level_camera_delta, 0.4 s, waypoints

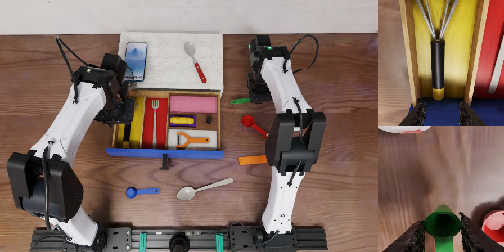R 242 803 379, 16 99 0, 3 0 -100, 29. L -202 747 275, 0 100 -1, 100 0 -2, 27. Camera 866, 1 95 32, 100 -1 0

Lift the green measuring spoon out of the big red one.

R501516495498501500471 L500500500500500500499
